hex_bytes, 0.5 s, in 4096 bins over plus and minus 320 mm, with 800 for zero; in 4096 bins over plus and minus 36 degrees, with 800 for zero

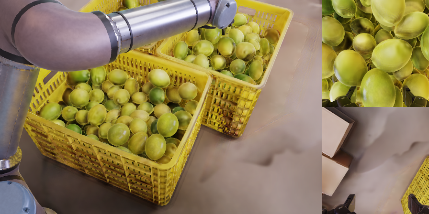R 574 407 362, 11 88 46, -97 0 25, 88. L 188 578 838, 27 94 20, -93 20 29, 79. Camera 828, 1 76 64, 100 -1 0

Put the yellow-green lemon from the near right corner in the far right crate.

8008008008008008000028117F47248067FE838000
